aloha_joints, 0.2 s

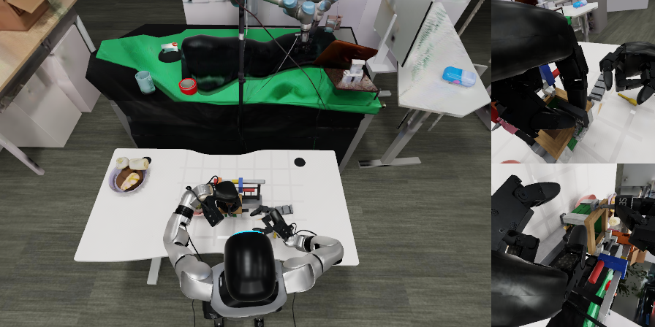R joints -35 -57 90 4 41 -40 -40, 253 -43 152, -5 99 -16, 95 9 29, 45, tips -9 60 129, -2 114 127, -44 50 62. L joints -56 37 -39 28 15 -50 -37, 291 50 193, -20 1 -98, 3 100 0, 7, tips -13 -81 123, -11 -97 123, -52 -47 58. Camera -146 11 1138, 57 -3 -82, -7 -100 -1
[-0.983, 0.637, -0.680, 0.495, 0.270, -0.866, -0.653, 0.07, -0.013, -0.081, 0.123, -0.011, -0.097, 0.123, -0.052, -0.047, 0.058, -0.605, -0.995, 1.567, 0.074, 0.707, -0.705, -0.700, 0.43, -0.009, 0.060, 0.129, -0.002, 0.114, 0.127, -0.044, 0.050, 0.062]

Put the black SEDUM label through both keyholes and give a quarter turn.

[-1.002, 0.626, -0.693, 0.534, 0.276, -0.896, -0.660, 0.00, -0.013, -0.081, 0.123, -0.011, -0.098, 0.123, -0.052, -0.047, 0.058, -0.602, -0.995, 1.574, 0.065, 0.703, -0.700, -0.703, 0.50, -0.009, 0.060, 0.129, -0.002, 0.114, 0.127, -0.044, 0.050, 0.062]
